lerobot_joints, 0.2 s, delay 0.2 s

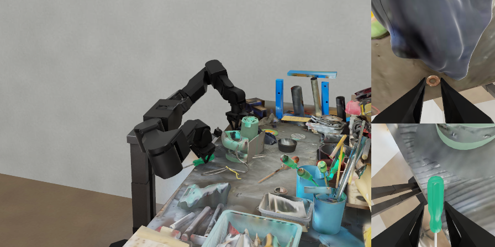R joints -109 64 88 -148 -124 -30 67, 322 -156 23, 0 39 -92, 78 -57 -24, 41. L joints 128 -61 -120 131 111 31 -80, 412 254 12, 1 0 -100, -54 -84 -1, 30. Torso joints 100. Base. Camera 639 -1829 800, -21 91 -34, 97 23 0
{"right_j1.pos": -108.7, "right_j2.pos": 64.3, "right_j3.pos": 88.2, "right_j4.pos": -147.5, "right_j5.pos": -124.2, "right_j6.pos": -29.9, "right_j7.pos": 67.4, "right_grip.pos": 41, "left_j1.pos": 128.4, "left_j2.pos": -61.0, "left_j3.pos": -120.2, "left_j4.pos": 131.2, "left_j5.pos": 110.7, "left_j6.pos": 31.2, "left_j7.pos": -80.0, "left_grip.pos": 30, "t1.pos": 100.0, "forward.pos": 0.0, "left.pos": 0.0, "turn_left.pos": 0.0}

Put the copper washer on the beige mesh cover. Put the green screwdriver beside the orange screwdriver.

{"right_j1.pos": -108.6, "right_j2.pos": 64.5, "right_j3.pos": 88.4, "right_j4.pos": -147.5, "right_j5.pos": -124.1, "right_j6.pos": -29.7, "right_j7.pos": 67.3, "right_grip.pos": 26, "left_j1.pos": 128.7, "left_j2.pos": -61.0, "left_j3.pos": -120.0, "left_j4.pos": 131.1, "left_j5.pos": 111.7, "left_j6.pos": 30.8, "left_j7.pos": -81.3, "left_grip.pos": 22, "t1.pos": 100.0, "forward.pos": -0.1, "left.pos": 0.0, "turn_left.pos": 0.0}
